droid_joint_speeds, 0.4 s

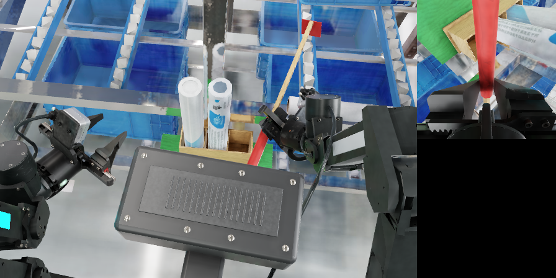R joints 15 129 56 22 -23 43, 425 -74 -47, 46 53 -72, 19 73 66, 20. L joints 15 86 3 63 40 14, 299 216 89, 86 -44 -25, 46 89 -1, 55. Camera 6 -24 767, 41 8 -91, 19 -98 0

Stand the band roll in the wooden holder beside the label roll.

[0.00, 0.00, 0.01, -0.02, 0.00, 0.00, 1.00, 0.00, 0.00, 0.00, 0.00, 0.00, 0.00, 0.36]
